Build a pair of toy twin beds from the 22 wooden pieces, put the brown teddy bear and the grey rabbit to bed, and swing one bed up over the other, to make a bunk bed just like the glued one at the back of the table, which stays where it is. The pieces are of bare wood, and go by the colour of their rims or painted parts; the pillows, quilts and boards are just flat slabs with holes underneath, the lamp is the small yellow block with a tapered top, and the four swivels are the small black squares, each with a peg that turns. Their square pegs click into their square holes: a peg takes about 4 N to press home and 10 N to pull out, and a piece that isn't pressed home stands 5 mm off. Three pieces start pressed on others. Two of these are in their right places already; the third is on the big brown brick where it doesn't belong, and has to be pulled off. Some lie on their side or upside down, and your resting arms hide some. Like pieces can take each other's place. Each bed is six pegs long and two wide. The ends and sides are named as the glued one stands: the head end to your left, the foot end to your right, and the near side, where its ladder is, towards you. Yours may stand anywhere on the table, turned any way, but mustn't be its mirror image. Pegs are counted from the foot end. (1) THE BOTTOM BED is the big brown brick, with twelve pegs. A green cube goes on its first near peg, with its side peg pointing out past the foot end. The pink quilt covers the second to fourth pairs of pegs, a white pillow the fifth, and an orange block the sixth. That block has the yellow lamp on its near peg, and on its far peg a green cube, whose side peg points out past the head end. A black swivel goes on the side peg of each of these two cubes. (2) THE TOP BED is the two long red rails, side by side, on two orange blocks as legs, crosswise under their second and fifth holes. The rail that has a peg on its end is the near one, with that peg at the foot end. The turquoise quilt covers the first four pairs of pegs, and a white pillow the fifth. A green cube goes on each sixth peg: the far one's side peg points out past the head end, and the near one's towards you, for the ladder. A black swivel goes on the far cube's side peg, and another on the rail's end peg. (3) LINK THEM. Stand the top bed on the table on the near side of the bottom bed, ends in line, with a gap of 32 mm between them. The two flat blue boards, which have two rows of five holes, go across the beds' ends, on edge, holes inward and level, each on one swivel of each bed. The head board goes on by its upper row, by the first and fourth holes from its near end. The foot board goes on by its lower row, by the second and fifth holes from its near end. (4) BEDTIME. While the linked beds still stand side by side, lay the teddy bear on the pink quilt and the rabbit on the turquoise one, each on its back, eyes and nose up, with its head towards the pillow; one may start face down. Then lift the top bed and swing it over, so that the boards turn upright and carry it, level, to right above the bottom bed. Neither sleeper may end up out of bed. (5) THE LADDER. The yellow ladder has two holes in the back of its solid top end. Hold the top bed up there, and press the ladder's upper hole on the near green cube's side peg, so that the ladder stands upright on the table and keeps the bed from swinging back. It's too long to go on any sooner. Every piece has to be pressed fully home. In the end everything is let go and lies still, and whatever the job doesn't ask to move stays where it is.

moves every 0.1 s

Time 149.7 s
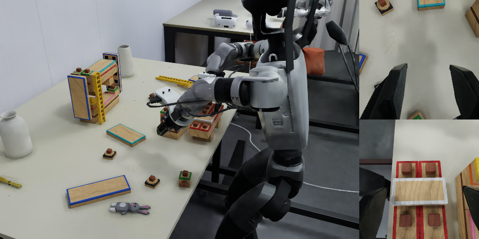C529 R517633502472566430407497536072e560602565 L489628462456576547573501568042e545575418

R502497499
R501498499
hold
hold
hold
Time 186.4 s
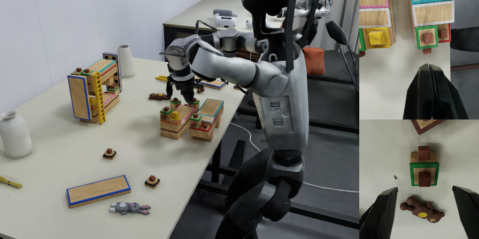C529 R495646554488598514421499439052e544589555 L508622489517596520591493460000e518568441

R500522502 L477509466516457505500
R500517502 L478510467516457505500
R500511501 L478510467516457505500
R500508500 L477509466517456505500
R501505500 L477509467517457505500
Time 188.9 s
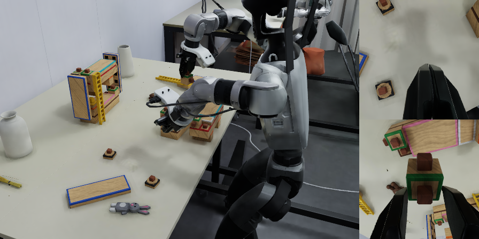C529 R505611526483598513439500421030e546571552 L488628462456577546573501569000e545578417

R529486430498484498490
R529510431498485497490
R527521433498486499490
R523536439498487500490e483499460
R518544447498489502490e484505458
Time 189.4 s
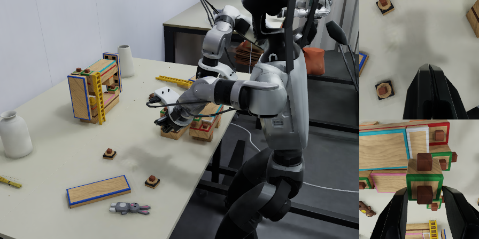C529 R518620496484598508462502408030e539567537 L488628462456577546573501569000e545578417

R512543464499493501490
R507537476498497501490
R499519490
R497506496
R496498499
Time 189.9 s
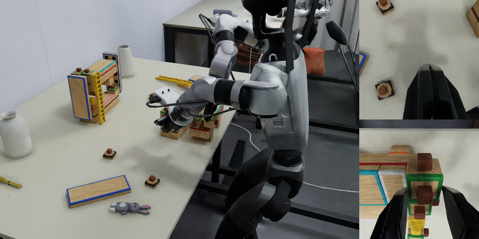C529 R522632488484599507467501406030e535571528 L488628462456577546573501569000e545578417

R497498499
R497497499
R497497498
R498498498
R499498498
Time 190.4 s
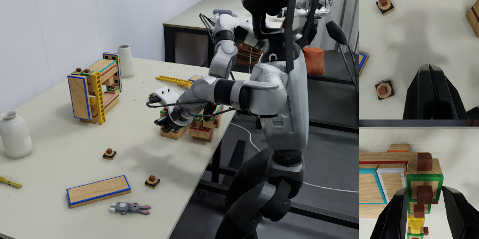C529 R521632488483598506466500406030e535571528 L488628462456577546573501569000e545578417

hold
hold
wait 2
R498500502
R497500503
R496501505
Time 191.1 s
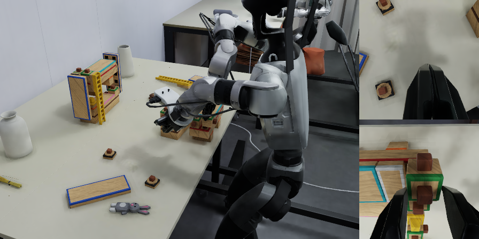C529 R520631488483598506466499406030e535571529 L488628462456577546573501569000e545578417

R495501507500499501490
R495501507
R497502505
R499502503
R500502502
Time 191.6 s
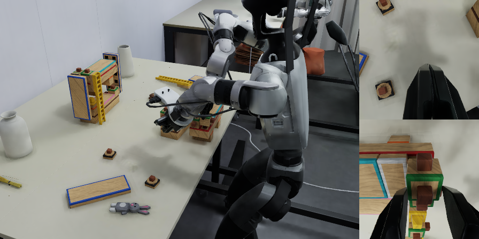C529 R519631490482598505467499406030e536571531 L488628462456577546573501569000e545578417

hold
hold
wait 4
R500501500501499500490
hold
R500502500
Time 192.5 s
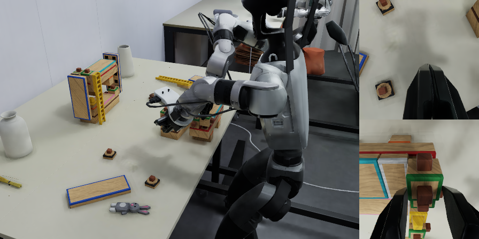C529 R519632491482598506467500406030e536571531 L488628462456577546573501569000e545578417

hold
R500503500
R500504500
R500504500
R500504500
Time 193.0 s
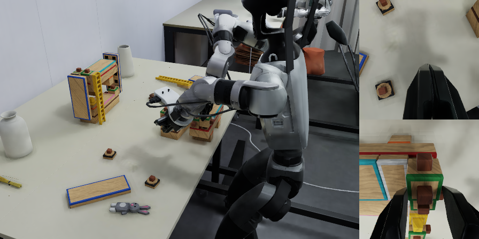C529 R519633491482598506467500405030e535571530 L488628462456577546573501569000e545578417

R501503500
hold
hold
hold
R502505500500500499490
R503510501501500498490
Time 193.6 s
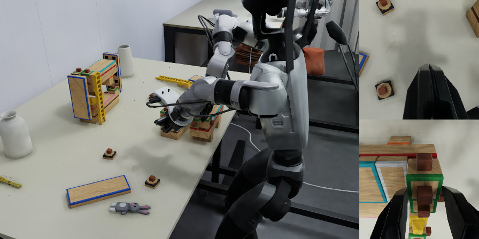C529 R519634491482598506467500406031e535572530 L488628462456577546573501569000e545578417

R504510501
R505509502501499497490
R505506502
R504505502
R504505502
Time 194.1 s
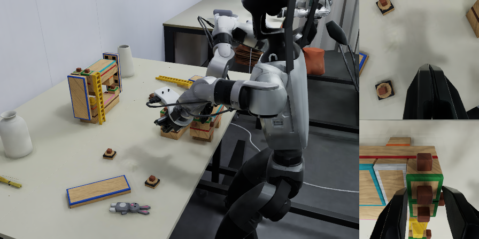C529 R519635491482598506467500405031e535573530 L488628462456577546573501569000e545578417

R504505502
R501503501500500499490
R499501500500500501490
R499501500500500501514
R499501500500500500511
R499501500500500500509
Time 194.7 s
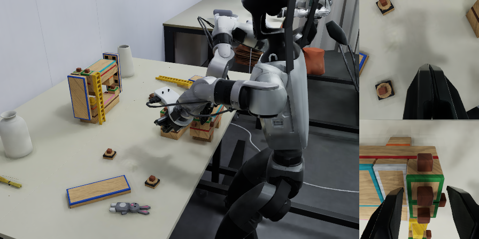C529 R519635491482598506468500405040e535573530 L488628462456577546573501569000e545578417

hold
hold
hold
R501491500
R502483500
R503476499
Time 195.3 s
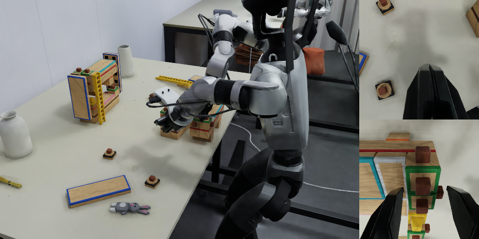C529 R518632491480598506468499405040e535571530 L488628462456577546573501569000e545578417

R505475499
R504483498
R503492499
R502498499
R501498500
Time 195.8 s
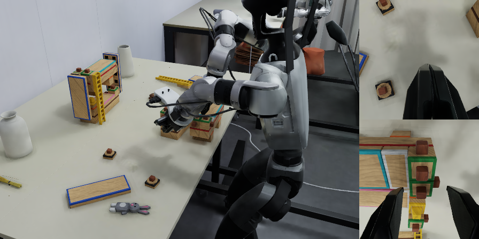C529 R519627490481598506468499405040e537568531 L488628462456577546573501569000e545578417

hold
hold
hold
hold
hold
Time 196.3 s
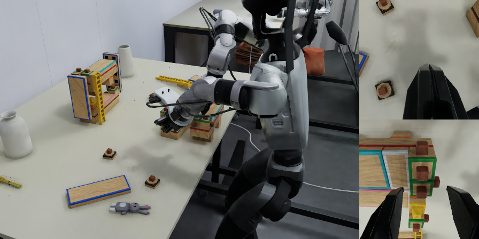C529 R519627490481598506468499405040e537568533 L488628462456577546573501569000e544578417

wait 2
R499497515497509501500 L501503498494506499500
R498494529494517502500 L502506495488512498500
R500496555491530503500 L501512487476521497500
R505501570491537502500 L500515481469527496500
R511509581494541501500 L498518476463530495500
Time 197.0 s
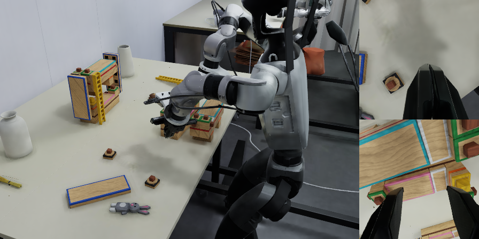C529 R517624512479598503433488427040e546567549 L491633459474590534590510543000e537577420

R517515580498540500500 L496517472462530496500
R522520578502538499500 L493515471461529496500
R525522578505536498500 L491514469460528497500
R529523577508534497512 L488514469459526498500
R532523576511532497512 L486514470459526499500
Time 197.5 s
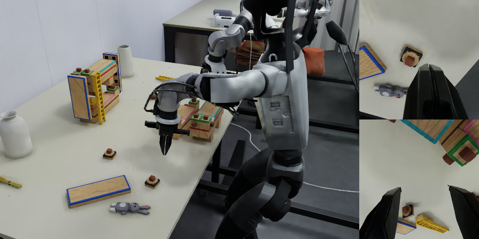C529 R526631549486597518403490478048e565571566 L489641448488598486599511490000e524578429

R538524574513531495507 L482515474458525503540
R541524574515530494500e529515510 L480516478458525506540
R545522573518528493500e525515507 L482514484466521508540
R548519573520527493500 L484511490474517509523
R548514570522524493500 L489504491485508507509
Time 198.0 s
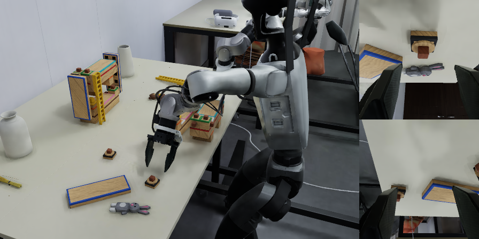C529 R545641581509591541403499524052e577577570 L484648442472580446589500454053e513582441

R554516569523525490500 L492500495493503505500
R547513557521519491500 L495497495498500503500
R538511545518514492500 L497497498
R520505525510507495500 L497497499
R509502511505503497500 L497497499
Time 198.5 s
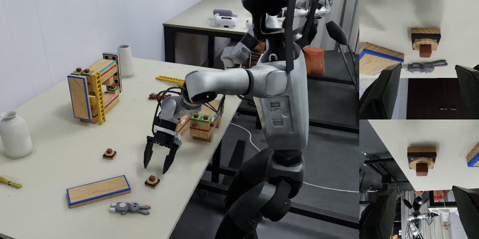C529 R560646601529577557411499546052e577581571 L483648441470577444588500453053e512583442

R505501502 L497497500
R503502500 L498498500
R503502500
R503502499
R503502500
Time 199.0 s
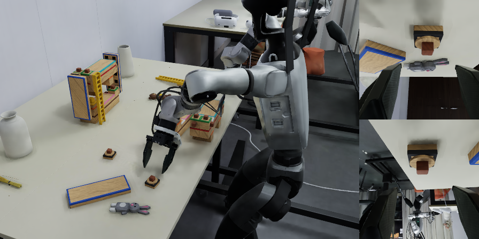C529 R561646602530576558412500547052e577581571 L482648441469577444588501453053e512582442

R503502500
hold
hold
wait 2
R501506501 L499506498
R501512503 L497512497
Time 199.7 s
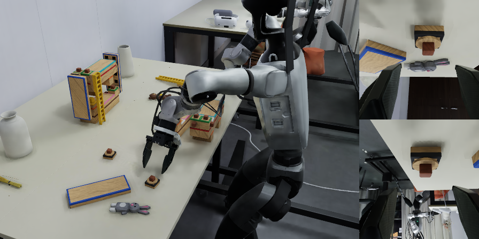C529 R562648602531576558411501546052e576582571 L482649440468576444588502453053e512583442

R501519506 L496520494500499500500
R500522508 L496524496
R500519506 L497520497
R500512506 L498515498
R499506504 L499509499
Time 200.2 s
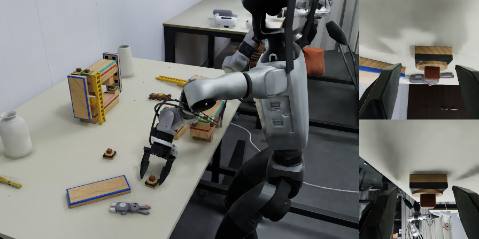C529 R563656604531576558411501546052e574587571 L480656438468576444588502453053e512588443

R499504503 L501507499
R499502502 L502504500
L502504501
R500499501500500501460 L503503501500499499460
R500500500500500501460 L503503501500499499460
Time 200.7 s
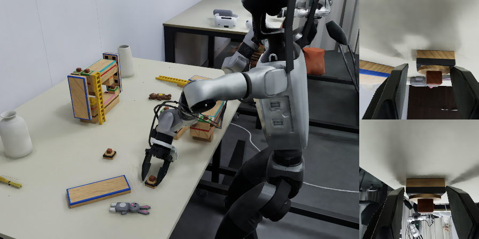C529 R562656604530576558411500546035e573587571 L479657438467576444588503453035e512589443

R500500500500500501461 L503503500500499499461
R501499501500501500469 L502503500500500499471
R501499501500500500469 L502503500500500499471
R501499501500500500470 L502502500500500499471
R500499500 L502502500
